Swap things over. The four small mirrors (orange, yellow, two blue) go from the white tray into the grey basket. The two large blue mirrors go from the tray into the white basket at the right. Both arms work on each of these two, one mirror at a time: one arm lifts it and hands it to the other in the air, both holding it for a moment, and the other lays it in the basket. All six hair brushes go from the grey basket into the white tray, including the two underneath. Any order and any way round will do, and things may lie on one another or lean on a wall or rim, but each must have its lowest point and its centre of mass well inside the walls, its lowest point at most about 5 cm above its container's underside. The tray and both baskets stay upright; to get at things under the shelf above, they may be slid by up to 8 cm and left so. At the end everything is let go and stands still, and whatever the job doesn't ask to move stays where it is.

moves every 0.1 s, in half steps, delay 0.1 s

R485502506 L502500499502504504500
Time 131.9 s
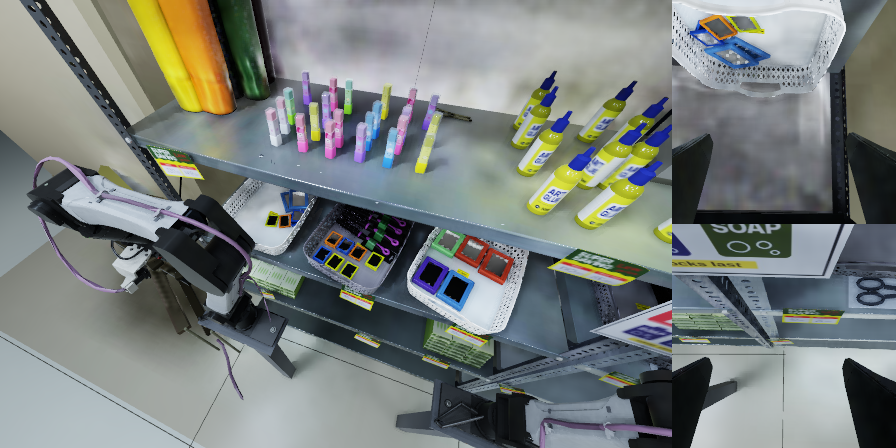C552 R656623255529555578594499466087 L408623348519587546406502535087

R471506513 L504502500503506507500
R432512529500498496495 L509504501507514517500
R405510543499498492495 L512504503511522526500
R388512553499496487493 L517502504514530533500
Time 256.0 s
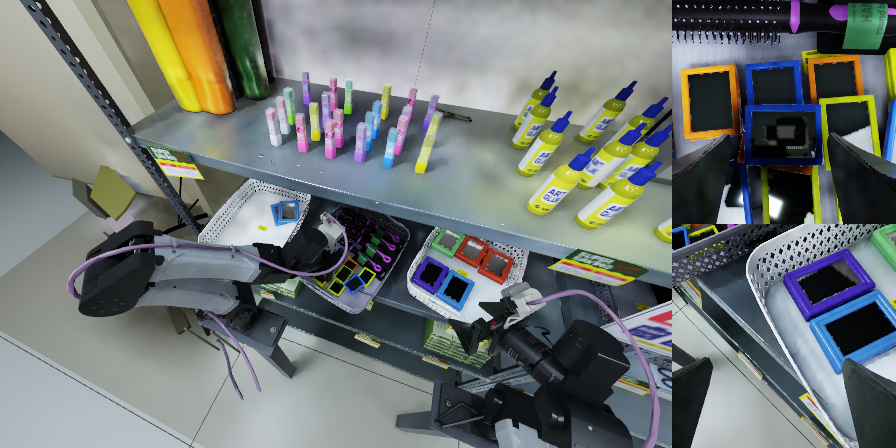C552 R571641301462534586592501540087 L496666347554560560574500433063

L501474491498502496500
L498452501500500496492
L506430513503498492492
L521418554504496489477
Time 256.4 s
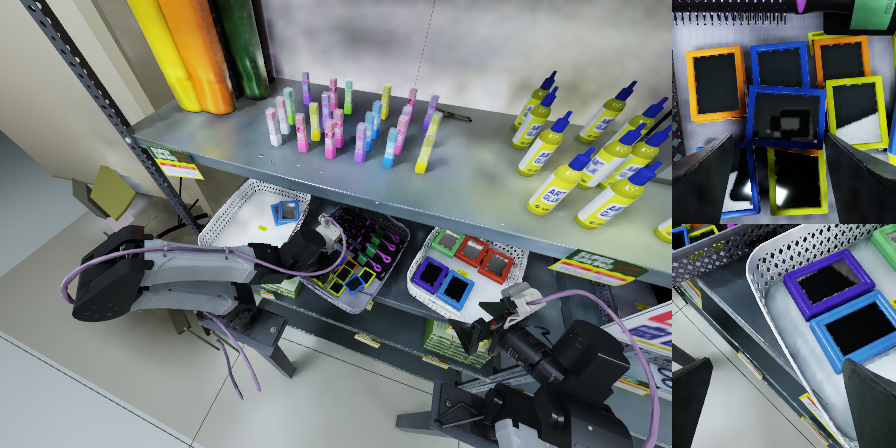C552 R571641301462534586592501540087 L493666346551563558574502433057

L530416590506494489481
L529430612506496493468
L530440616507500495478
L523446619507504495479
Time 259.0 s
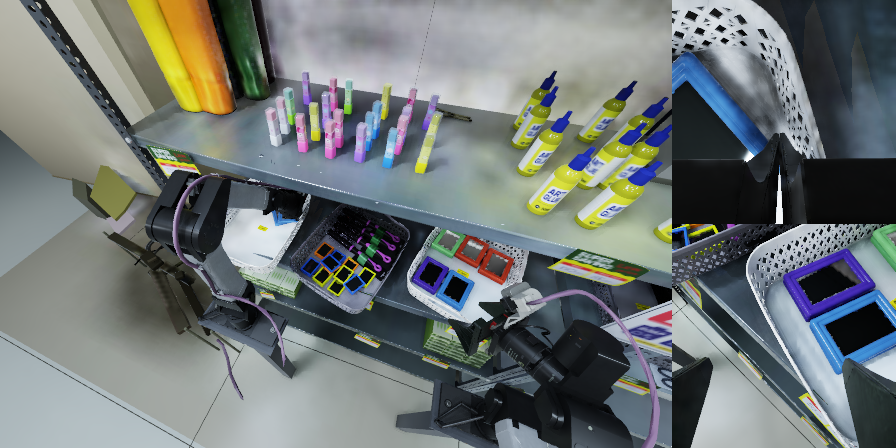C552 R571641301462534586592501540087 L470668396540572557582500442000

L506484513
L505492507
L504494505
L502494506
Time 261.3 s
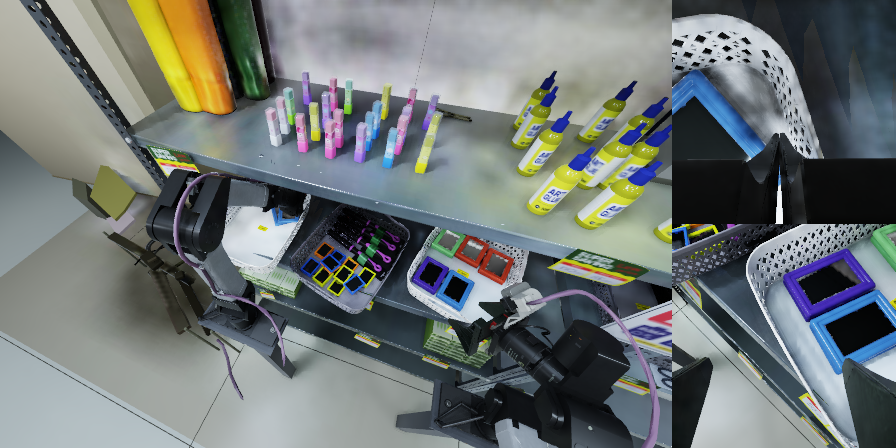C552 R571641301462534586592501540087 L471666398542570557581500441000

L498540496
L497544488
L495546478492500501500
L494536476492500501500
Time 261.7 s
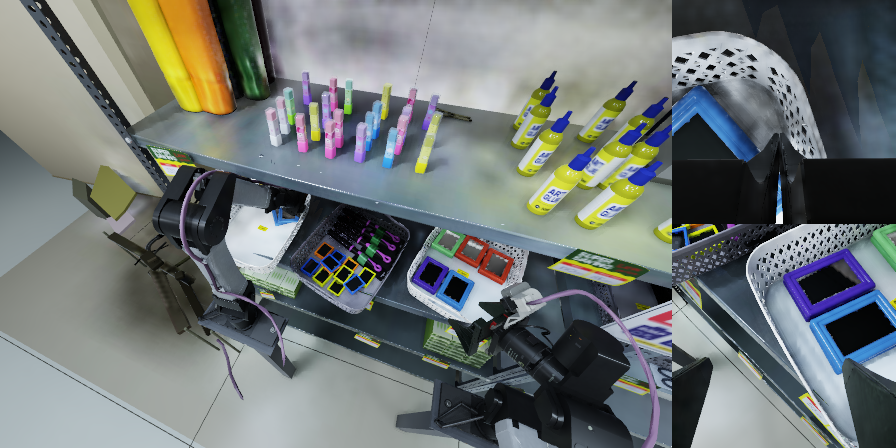C552 R571641301462534586592501540087 L472669400542569559581501441000

L495528478494500501500
L494522481
L493522479
L495524478494500501500
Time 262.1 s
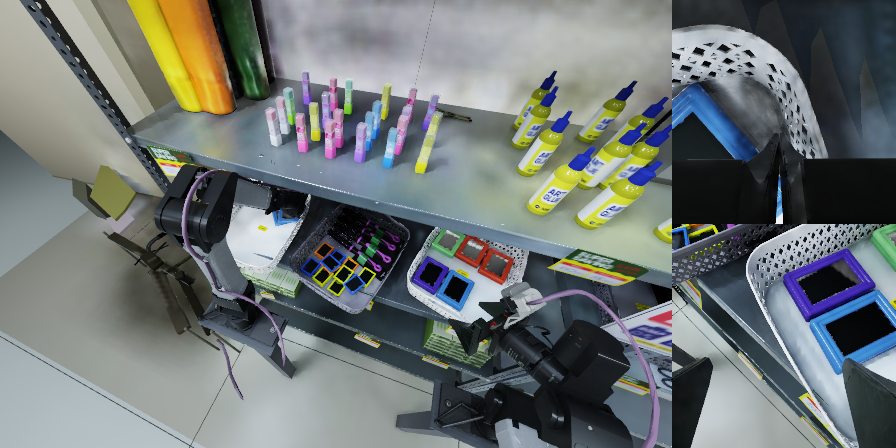C552 R571641301462534586592501540087 L472670400543569559581500441000

L495524478494500502500
L495524478494500502500
L495522478
L495522478
L496522480
L496522480
L496522480
L496522480
L496522480
L497518482
L497512488
L498506494
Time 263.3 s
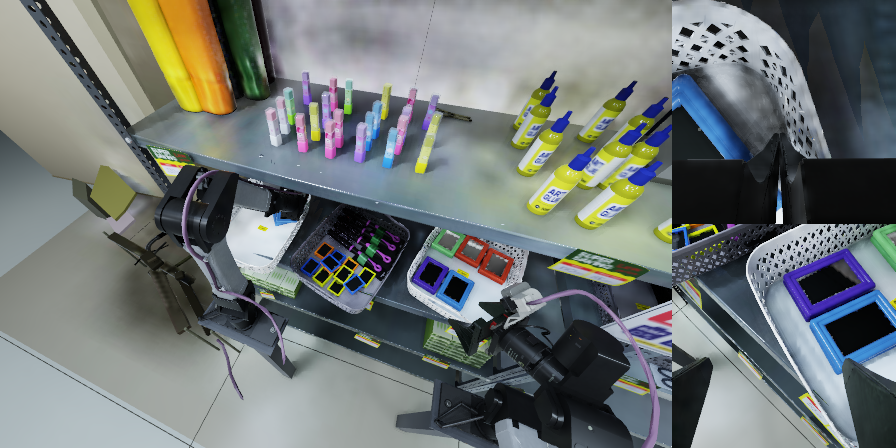C552 R571641301462534586592501540087 L471672398542570557581499441000

L498504496
L498504496
L498504496
L498504496
L498504496
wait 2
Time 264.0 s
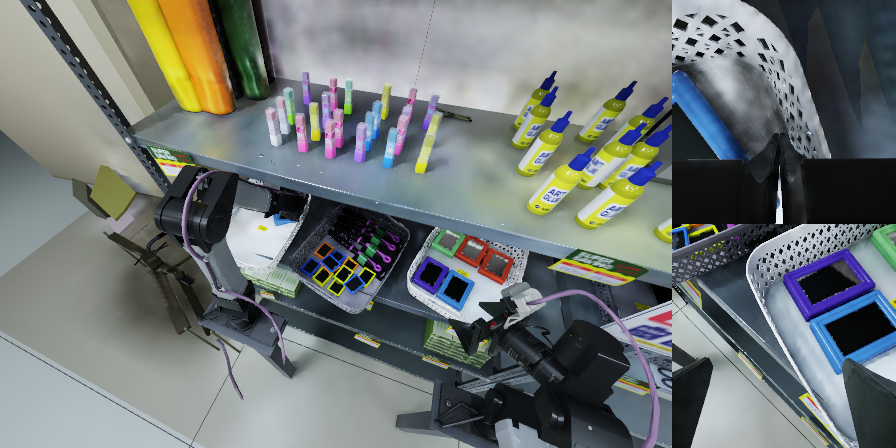C552 R571641301462534586592501540087 L471673397542570557581499441000

hold
L496500500
L491500499
L480500498
L469498498
L459498496
L456496495
L457496492
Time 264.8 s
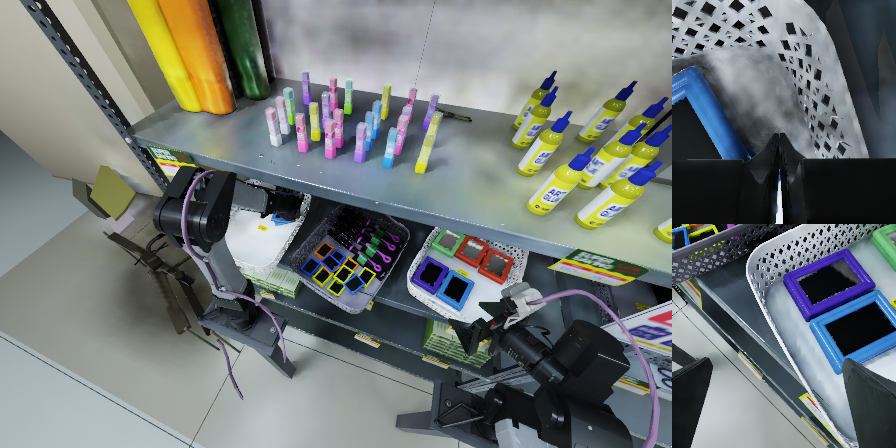C552 R571641301462534586592501540087 L467673398542570557581499441000

L457496490
L467496490
L476496491
L486496493
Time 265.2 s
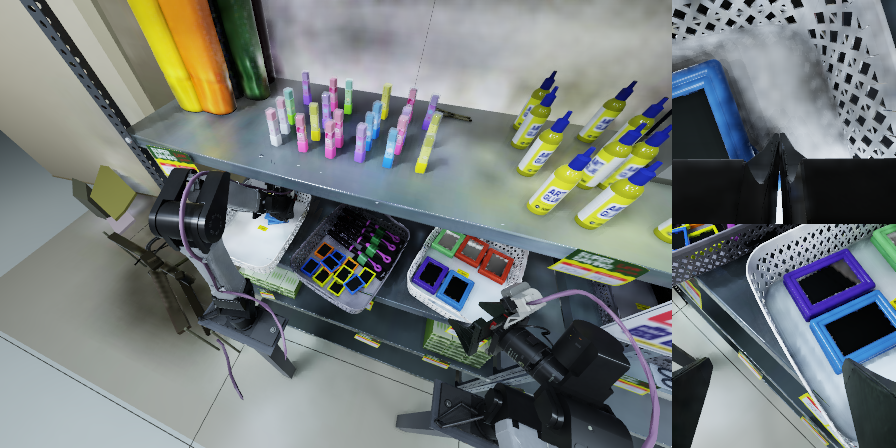C552 R571641301462534586592501540087 L462673398543570557581499441000

L489498494
L490488491
L489480490
L486462487500494500514
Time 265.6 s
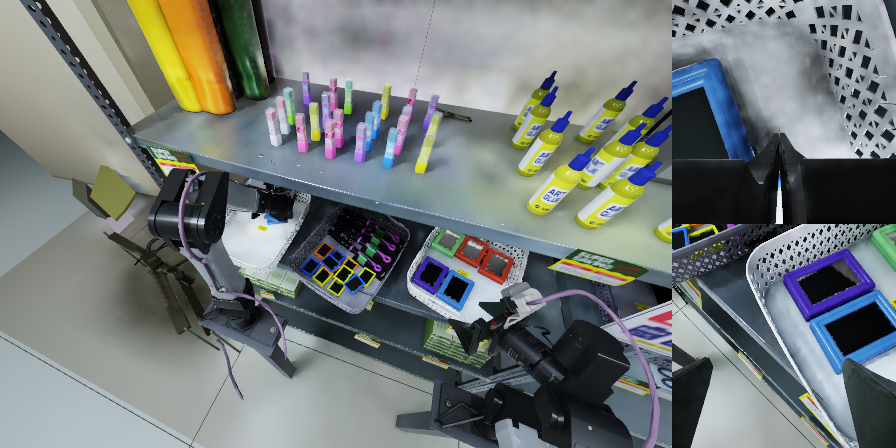C552 R571641301462534586592501540087 L461673397543571556580499440000

L485444491506490498508
L477440497512478497520
L468450496515466496513
L462468492513456494529
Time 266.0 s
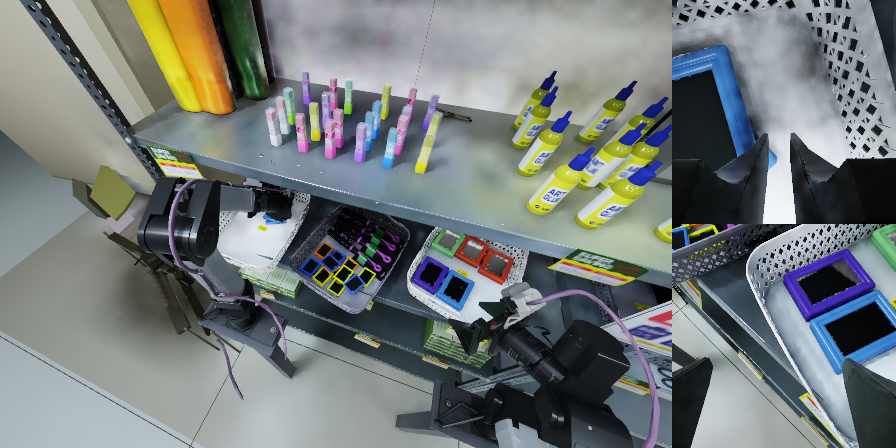C552 R571641301462534586592501540087 L459668394540570559583500444018

L456476493512450493521
L454476494514446492532
L452476495514446492521
L452476495514446492529
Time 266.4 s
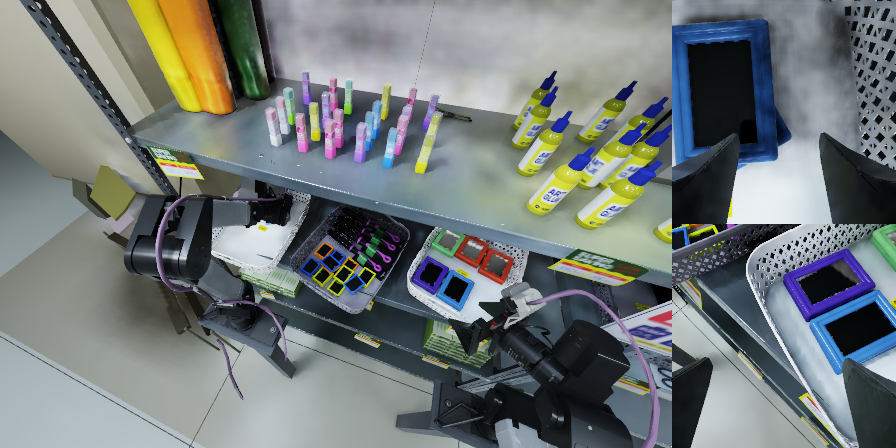C552 R571641301462534586592501540087 L454666392528565571593502462057

L453478496514448492518
L462478499512456493517
L472480501510466493507
L482480503509478496500
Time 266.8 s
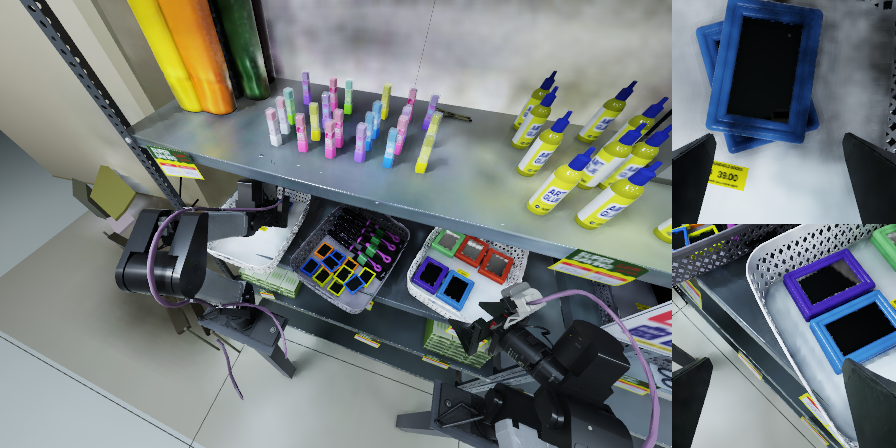C552 R571641301462534586592501540087 L448665390512560579599501484084

L489482505507486497500
L496482506507490497500
L499480507507494497500
L500482504506494498500
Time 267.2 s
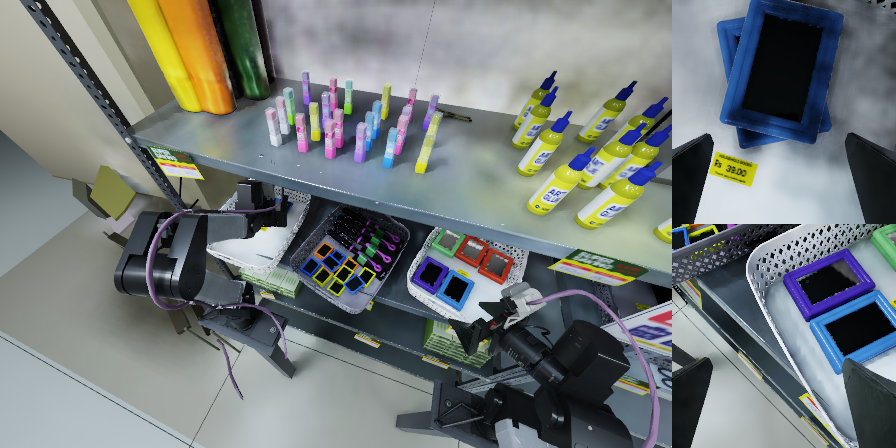C552 R571641301462534586592501540087 L446665390508559580599501490086

L500482504506496498500
L500482504506496498500
L502482504506496498500
L502482504506496498500
L502482504506496498500
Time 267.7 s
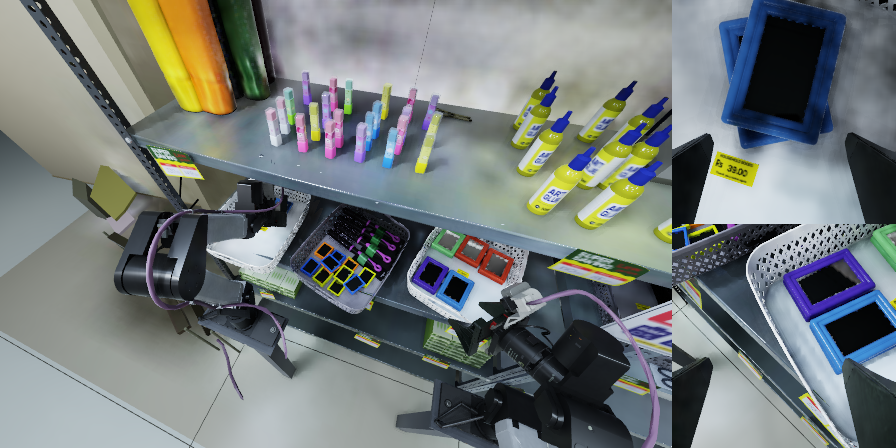C552 R571641301462534586592501540087 L446665390507559580600501491086

L502482506505498496500
L502482506505498496500
L502486504
L502488504
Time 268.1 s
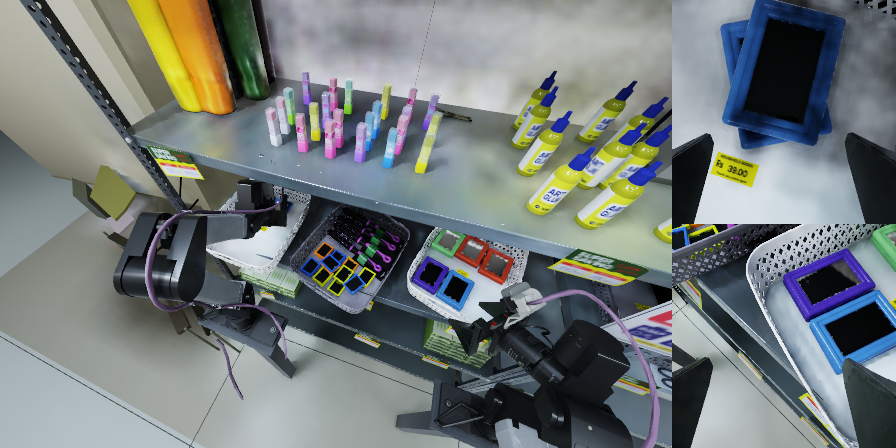C552 R571641301462534586592501540087 L446664391507559581600501491086

L502486504
L502486504
L502486504
L503488503
L503488503
L502490504
L502492504
L502492504
L502492504
L502492504
L503492503
L503492503
L502492504
L500498504502504499500
L500502504502510499500
L500508511504522500500
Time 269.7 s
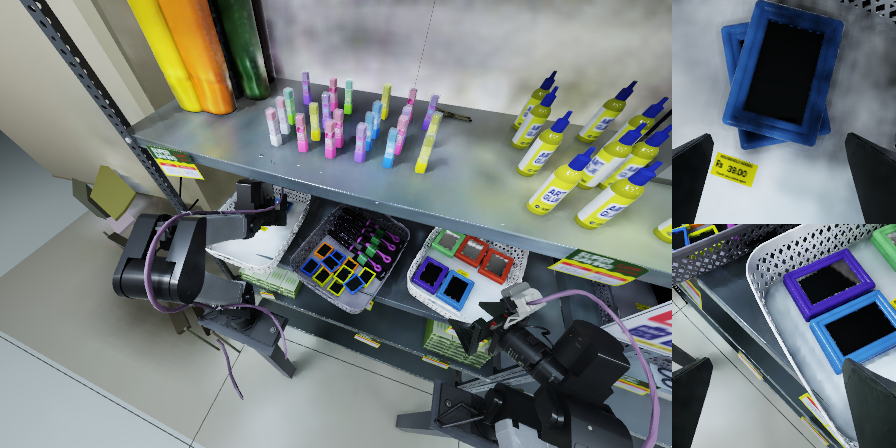C552 R571641301462534586592501540087 L446663391507558581600500491086

L498516516506534499500
L501528513504540498500
L507536510502544499500
L516536511500536500500
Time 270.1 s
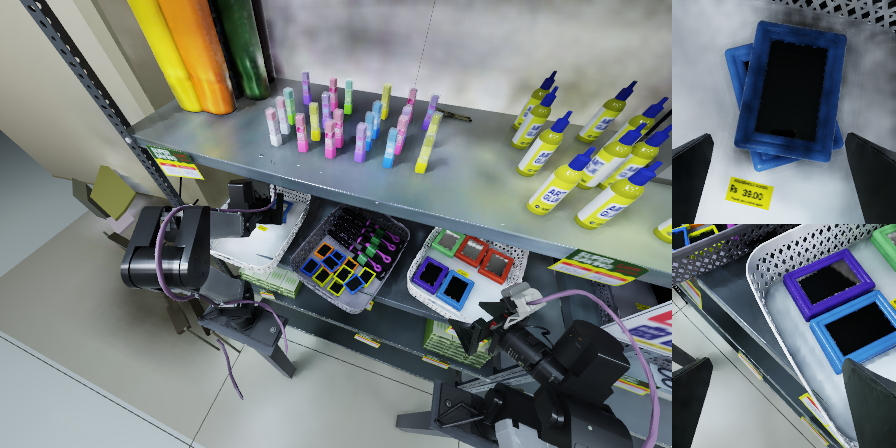C552 R571641301462534586592501540087 L444664394517554583598500481086

L520536511500528500500
L519526509500520500500
L517520508500514500500
L507512506500508500500
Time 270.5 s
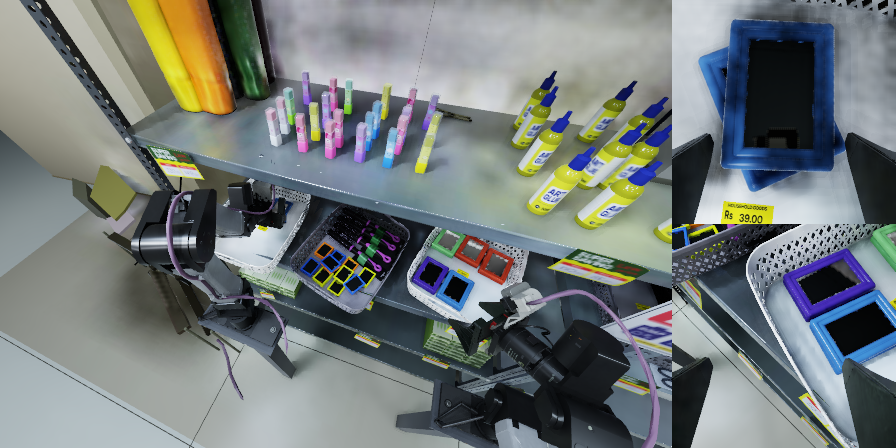C552 R571641301462534586592501540087 L446670396526554580595499469086

L502506504
L502504504
L502504504
L500504504
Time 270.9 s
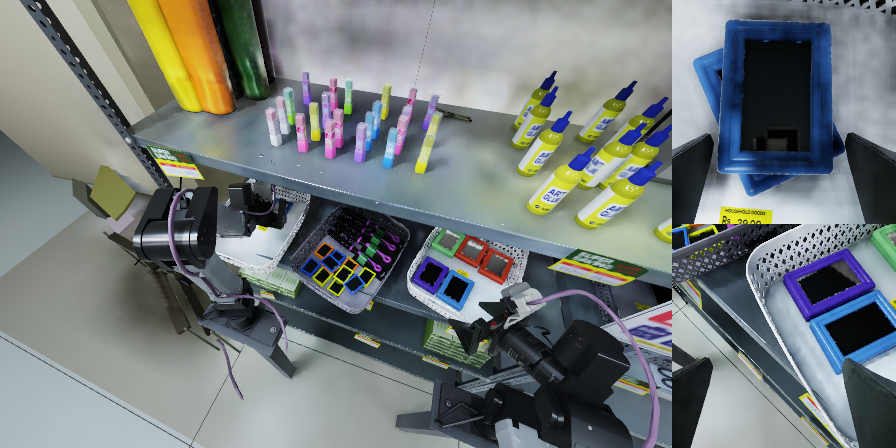C552 R571641301462534586592501540087 L446670396527554580595499468086

L500504504
L500504504
L500504504
L500504504
L499502503
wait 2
